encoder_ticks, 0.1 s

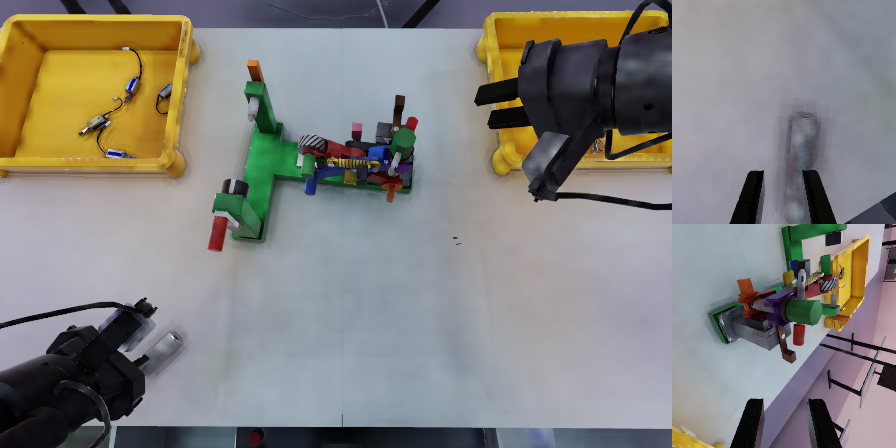R joints -64 -86 65 -104 48 -28 -66, 398 -174 230, 28 69 -67, 24 62 74, 29. L joints 3 85 -51 -138 -5 47 41, 115 289 61, 28 -9 -95, -64 -76 -12, 24. Camera 143 3 602, 29 0 -96, 1 -100 0
1318,1072,2786,859,2599,1728,1295,29,2084,3009,1462,477,1994,2583,2520,24

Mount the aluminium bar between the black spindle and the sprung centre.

1318,1072,2786,859,2599,1728,1295,29,2147,3021,1469,487,1942,2538,2543,24
